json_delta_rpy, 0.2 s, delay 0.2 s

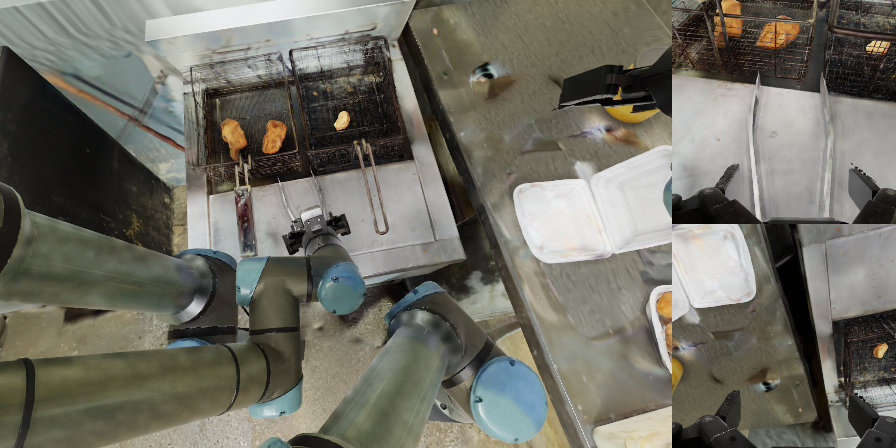R 373 -306 419, 50 -1 -87, 1 100 -1, 87. L 329 94 38, 62 26 -74, 40 -92 0, 88. Camera 75 0 759, 33 5 -94, 5 -100 -3

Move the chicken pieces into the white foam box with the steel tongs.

{"left": {"position": {"x": 0.5, "y": 0.0, "z": -5.9}, "grip": 0.98}}
